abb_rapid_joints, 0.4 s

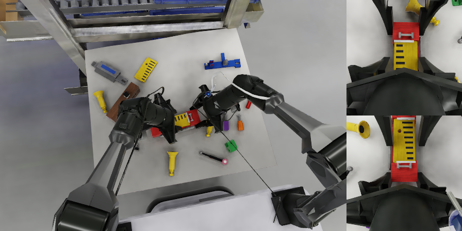R joints 20 115 -80 39 57 85, 343 -38 22, -5 55 -84, 100 10 0, 50. L joints -26 110 -80 -29 55 -108, 338 37 45, 3 -46 -89, -99 -10 2, 49. Camera 161 84 750, 27 -6 -96, -19 -98 1
T_ROB_R: MoveAbsJ [19.8,114.7,-80.0,39.5,57.1,85.0], vmax, fine, tool0;
T_ROB_R: g_MoveTo 49.9;
T_ROB_L: MoveAbsJ [-25.8,110.0,-80.4,-29.0,55.2,-107.6], vmax, fine, tool0;
T_ROB_L: g_MoveTo 49.1;

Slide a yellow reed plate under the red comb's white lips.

T_ROB_R: MoveAbsJ [19.8,114.7,-80.0,39.5,57.1,84.9], vmax, fine, tool0;
T_ROB_R: g_MoveTo 7.5;
T_ROB_L: MoveAbsJ [-26.1,109.6,-79.9,-28.9,54.2,-107.9], vmax, fine, tool0;
T_ROB_L: g_MoveTo 62.7;
